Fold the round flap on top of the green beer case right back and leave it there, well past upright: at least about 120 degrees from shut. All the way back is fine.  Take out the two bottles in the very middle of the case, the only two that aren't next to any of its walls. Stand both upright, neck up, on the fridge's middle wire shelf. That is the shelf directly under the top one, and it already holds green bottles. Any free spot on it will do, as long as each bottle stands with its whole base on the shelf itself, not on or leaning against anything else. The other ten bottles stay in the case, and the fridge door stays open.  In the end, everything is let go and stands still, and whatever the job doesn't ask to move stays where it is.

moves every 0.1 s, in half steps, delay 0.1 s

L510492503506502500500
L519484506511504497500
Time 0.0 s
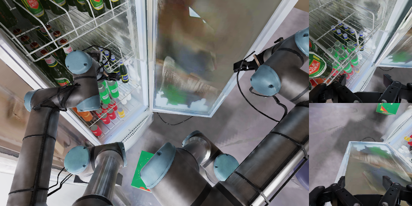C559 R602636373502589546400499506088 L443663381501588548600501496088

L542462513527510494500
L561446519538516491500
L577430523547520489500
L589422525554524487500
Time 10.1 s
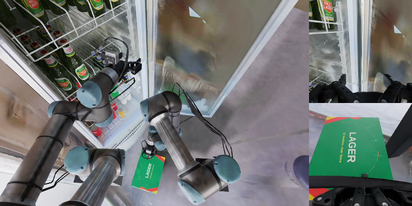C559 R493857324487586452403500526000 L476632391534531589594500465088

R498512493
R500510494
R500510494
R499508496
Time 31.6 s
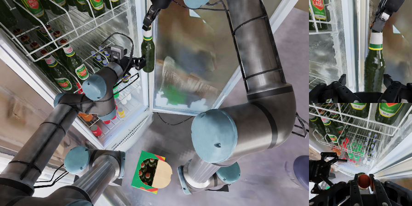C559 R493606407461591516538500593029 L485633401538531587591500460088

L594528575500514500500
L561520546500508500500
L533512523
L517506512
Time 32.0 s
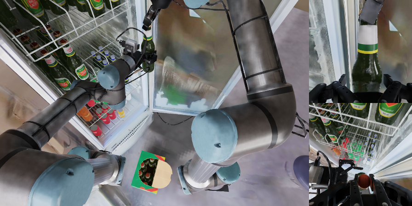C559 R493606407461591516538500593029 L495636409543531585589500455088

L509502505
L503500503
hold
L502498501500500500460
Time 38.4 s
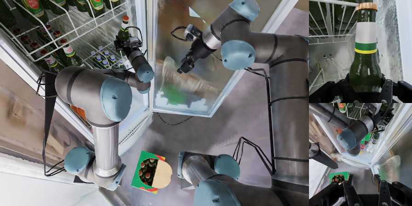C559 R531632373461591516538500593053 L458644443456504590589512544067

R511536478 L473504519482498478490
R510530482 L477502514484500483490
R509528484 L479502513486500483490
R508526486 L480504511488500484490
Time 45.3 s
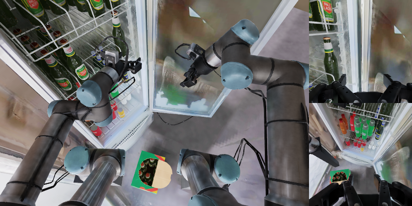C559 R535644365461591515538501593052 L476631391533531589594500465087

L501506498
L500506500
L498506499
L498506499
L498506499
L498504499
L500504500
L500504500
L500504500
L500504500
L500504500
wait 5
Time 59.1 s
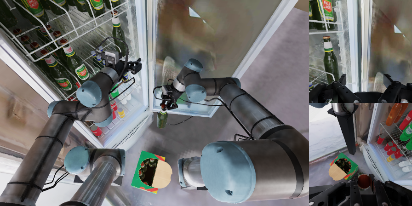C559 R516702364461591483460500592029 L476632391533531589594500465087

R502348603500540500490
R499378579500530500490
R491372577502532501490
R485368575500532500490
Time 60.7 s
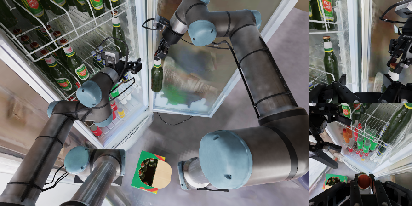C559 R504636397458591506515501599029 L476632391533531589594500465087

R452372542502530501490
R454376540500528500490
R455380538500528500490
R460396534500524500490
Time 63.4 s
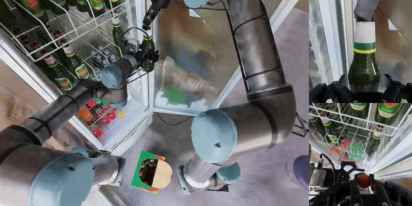C559 R493606407461591516538500592029 L497636410543532584589500454087

L502498501502500499460
L502496501502500499460
L500496500502500499460
hold
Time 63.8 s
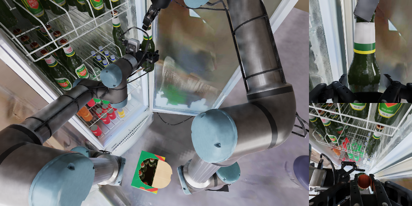C559 R493606407461591516538500592029 L497636410543531585589500455079

L500500500500500500460
L500500500500502500460
L502500501500502500460
L502500501500500500460
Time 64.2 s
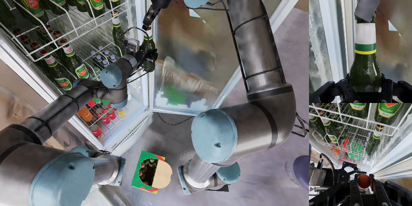C559 R493606407461591516538500592029 L497636410543531585589500455067

hold
hold
R501500498500500500523
R501498498500500500523 L500498500
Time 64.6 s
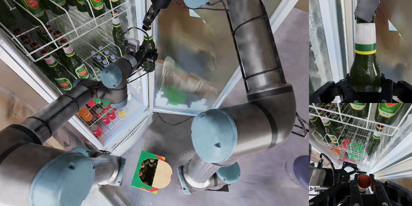C559 R493606407461591516538500593029 L497636410543531585589500455067

R511498493500500500523 L487498500504492501490
R522496490500500500523 L475496501507484504490
R532496485500500500523 L462496501511474505490
R533500487500500500507 L463492499511474505490
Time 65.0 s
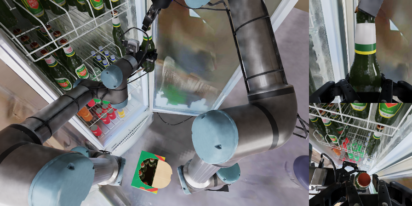C559 R493605406461591516538500593049 L496636410540531586590501457067

R538500486 L459492498513472506490
R540498485 L457492497513470506490
R543498484 L454492499515468507490
R540498487 L459492498513470506490
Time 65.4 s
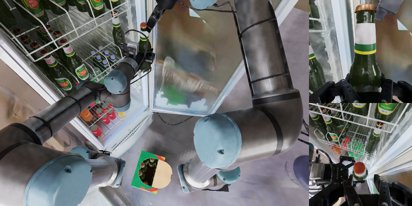C559 R498605404460590516538500593052 L490636410527527592595506470067

R540498485 L456492499515470507490
R540498485 L456492499515468507490
R543498484 L452492498515466507490
R540500485 L459492498513470504490
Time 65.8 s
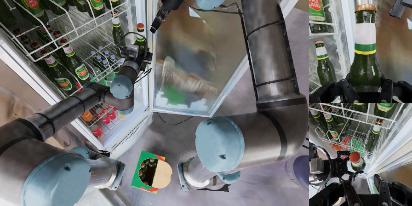C559 R502604402460590516538500593052 L486635410516523596598510481067

R540500485 L457492497513470504490
R543500484 L454490499515468505490
R543500482 L452490498515466505490
R538500484 L458488500515470507490
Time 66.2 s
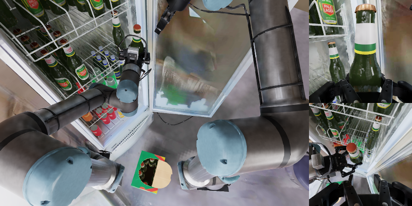C559 R507604401460590516538500593052 L480635410503518598599513495067

R539500483 L457488497515470507490
R541502483 L455488497515468507490
R544502480 L452488498515466507490
R539502483 L459490498513470504490
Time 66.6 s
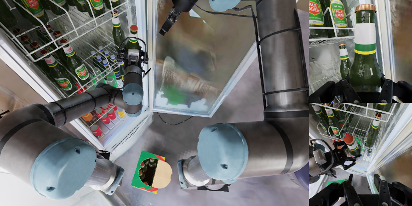C559 R512604398460590516538500593052 L475634410489512599598516509067

R539504481 L457490497513470504490
R538504478 L457490497515468505490
R541506477 L452490498515466507490
R536506479 L459492498513470506490
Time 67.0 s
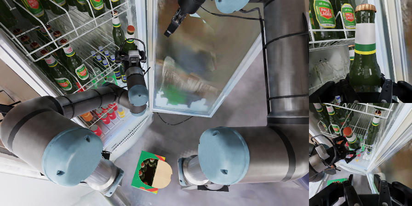C559 R516604396460590516538500593052 L469634410476506597596517523067

R536508478 L458494502511474503490
R536510478 L458494508510480501490
R537512474 L457496512508482500490
R538512472 L455496516509484499490
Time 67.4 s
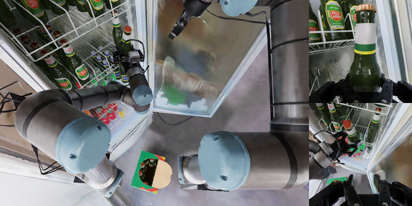C559 R520604393460590516538500593052 L464633410465501594592518534067

R538512472 L455496518509484499490
R537514469 L456496522507486498490
R535516469 L459496525504490499490
R535518469 L460496528502492499490
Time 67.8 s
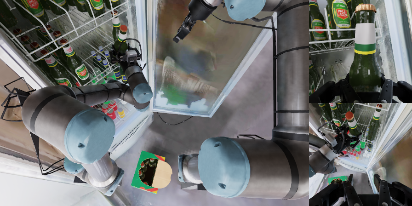C559 R525605390460590516538500593052 L459633412459499591590516541067

R533520466 L460496530
R533520466 L461496532
R527518473 L469496526
R523514478 L469496526502498499490
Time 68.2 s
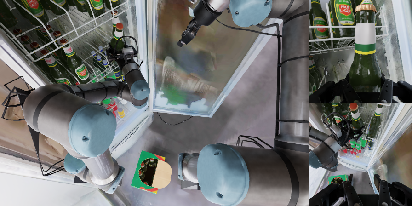C559 R528607386460590516538500593052 L454633415457498590589516543067

R518512482 L469496526
R517510486 L466496529
R514510488 L463496531502496499490
R514510490 L461496532
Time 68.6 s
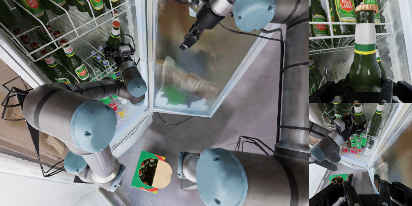C559 R531608383460590516538500593052 L450633419456498590589516544067

R511508491 L469496526
R508506494 L472504525
R506504495 L474512523
R505504497 L480512519
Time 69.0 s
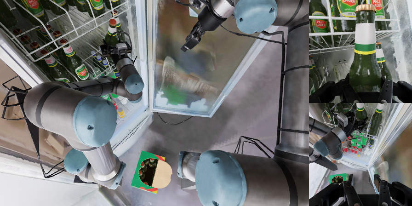C559 R532609382460590516538500593052 L446633422455498589588515545067

R502504499 L483520514
R502504501 L489530507
L493538504
L496544501
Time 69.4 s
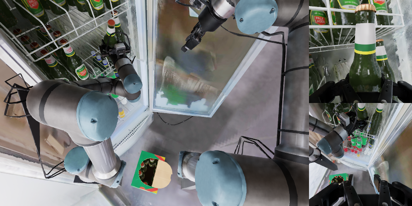C559 R532609382460590516538500593052 L444636424455498589588515545067

L498544501
L492540506496500493490
L486534512491500487490
L486524512491500487490
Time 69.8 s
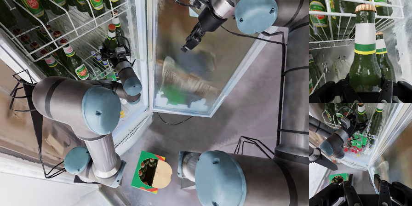C559 R532609382460590516538500593052 L444641424455499589588515545067

L481514515488500484490
L478506516486500483490
L478504518485500481490
L478502518485500481490
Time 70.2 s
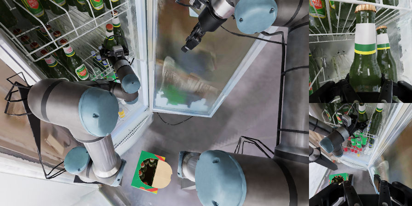C559 R532610382461591516538500593052 L442644426455506589589511544067

L478500516485500481490
L481502515486500483490
L481502513488500484490
L484500512490500486490
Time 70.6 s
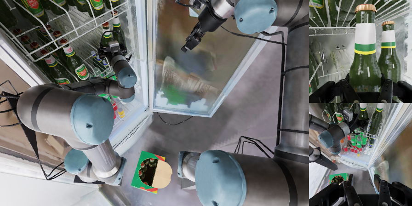C559 R532610382461591516538500593052 L439645428456517588590507544067

L486500510490500486490
L486500510491500487490
L489498509493500489490
L489498509493500489490
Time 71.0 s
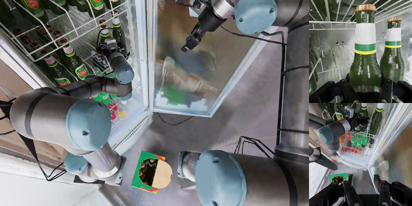C559 R532610382461591516538500593052 L438646430457523587590505543067

L489498507494498492490
L491498508494498492490
L492496506496500493490
L494498505497500495490
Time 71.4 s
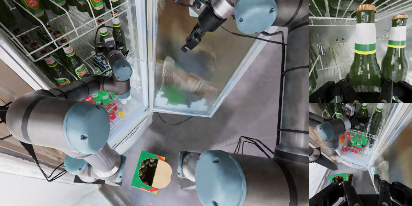C559 R532610382461590516538500593052 L436646431457527586590503543067

L494498505
L495500503
L497500503501500498490
L497500503
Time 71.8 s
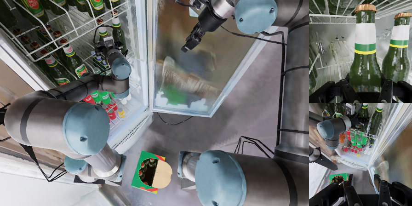C559 R532610382461590516538500593052 L436647431458529586590502543067

L497502503499500496490
L497504503
L498504501
L498504501
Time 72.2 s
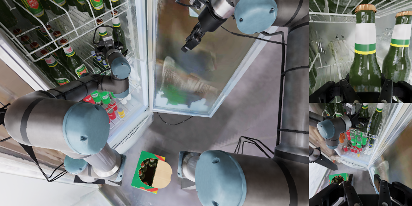C559 R532610382461590516538500593052 L436647431458530586590501543067

L498504501
hold
hold
hold
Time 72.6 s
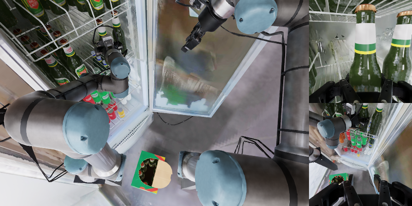C559 R532610382461590516538500593052 L435648432459530586590501543067

hold
L500502500498500499521
L500502500498500499521
L500502500498500499521
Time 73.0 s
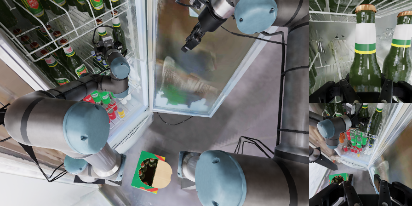C559 R532610382461590516538500593053 L435648432459530586590500543067

L500502500498500499521
L500498500500500500515
hold
hold
